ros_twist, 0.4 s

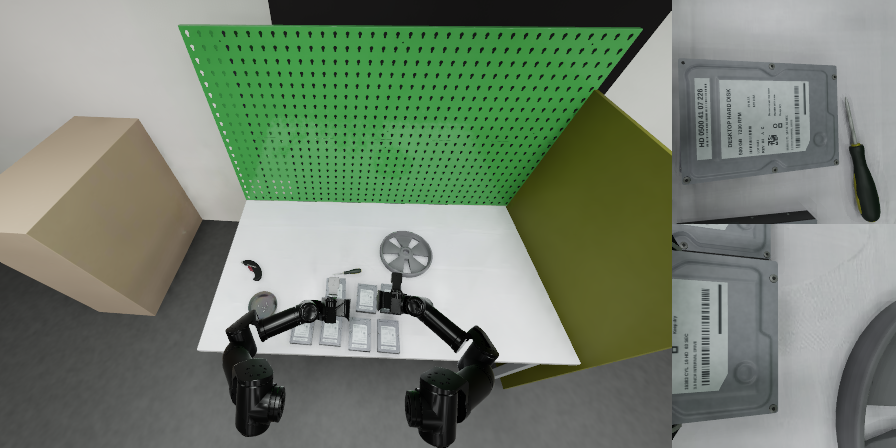R 474 -226 43, 41 -4 -91, -8 -100 1, 99. L 424 51 75, 42 -2 -91, -4 -100 0, 107. Camera -51 15 1299, 62 3 -79, 4 -100 0

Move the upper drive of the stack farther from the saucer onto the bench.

right_twist: {linear: {x: -0.002, y: -0.033, z: -0.045}, angular: {x: 0.00, y: 0.00, z: 0.00}}
right_gripper: {position: 0.070}
left_twist: {linear: {x: 0.055, y: -0.005, z: 0.006}, angular: {x: 0.00, y: 0.01, z: 0.00}}
left_gripper: {position: 0.108}
